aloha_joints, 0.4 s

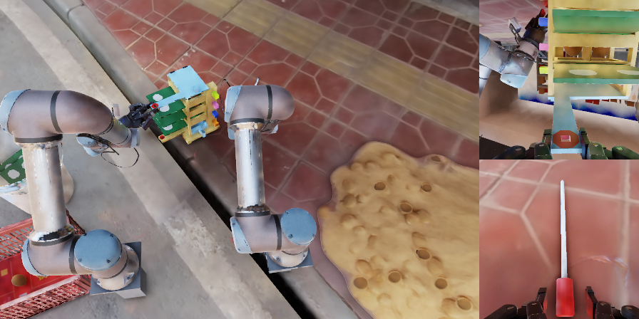R joints 87 -27 91 -188 -106 -161, 775 -272 187, 51 -29 -81, -45 -89 4, 46. L joints 85 -46 111 -90 -214 159, 628 155 429, 43 -87 25, 90 44 -1, 33. Camera -335 -2 1546, 51 -13 -85, -14 -99 6
[1.477, -0.794, 1.934, -1.570, -3.743, 2.777, 0.38, 1.526, -0.471, 1.591, -3.276, -1.852, -2.802, 0.53]

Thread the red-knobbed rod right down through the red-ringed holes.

[1.477, -0.794, 1.934, -1.570, -3.743, 2.777, 0.00, 1.522, -0.434, 1.559, -3.279, -1.850, -2.806, 0.53]
